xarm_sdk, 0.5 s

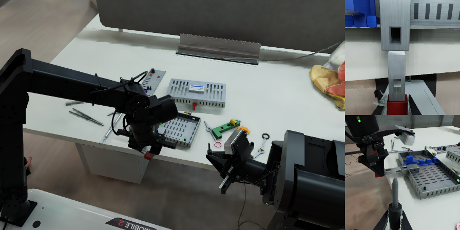R 258 -145 85, 30 93 -20, 95 -31 -2, 11. L 261 37 29, 18 -1 -98, -3 -100 1, 21. Camera -213 -181 690, 68 21 -70, 30 -95 0
right.set_servo_cartesian([257.6, -145.0, 85.4, -172.9, -78.6, 64.8])
right.set_gripper_position(110)
left.set_servo_cartesian([260.5, 37.0, 28.6, 179.6, -10.3, -1.8])
left.set_gripper_position(208)

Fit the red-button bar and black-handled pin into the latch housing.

right.set_servo_cartesian([257.7, -145.2, 85.2, -173.2, -78.6, 65.2])
right.set_gripper_position(0)
left.set_servo_cartesian([269.9, 36.9, 25.8, 180.0, -10.0, -2.4])
left.set_gripper_position(0)
